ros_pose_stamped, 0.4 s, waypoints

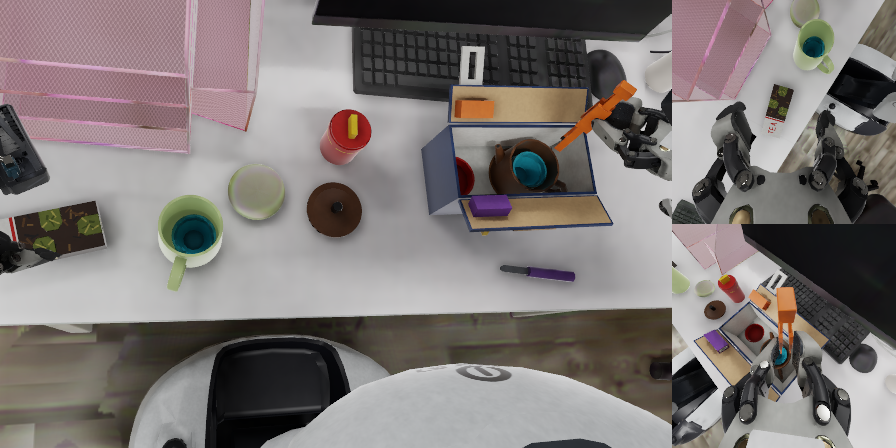R 431 -340 213, 59 60 -54, 71 -70 1, 18. L 299 351 193, 29 -50 -82, -87 -50 0, 88. Camera 151 189 851, 20 -24 -95, -4 -97 24
right_pose: {position: {x: 0.4310, y: -0.3402, z: 0.2127}, orientation: {x: -0.809, y: -0.340, z: -0.444, w: 0.183}}
right_gripper: {position: 0.0180}
left_pose: {position: {x: 0.2993, y: 0.3510, z: 0.1925}, orientation: {x: 0.825, y: -0.478, z: 0.262, w: 0.151}}
left_gripper: {position: 0.0879}

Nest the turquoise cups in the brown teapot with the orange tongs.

right_pose: {position: {x: 0.4251, y: -0.3170, z: 0.2191}, orientation: {x: -0.803, y: -0.354, z: -0.440, w: 0.191}}
right_gripper: {position: 0.0159}
left_pose: {position: {x: 0.2992, y: 0.3508, z: 0.1927}, orientation: {x: 0.825, y: -0.478, z: 0.262, w: 0.151}}
left_gripper: {position: 0.0881}
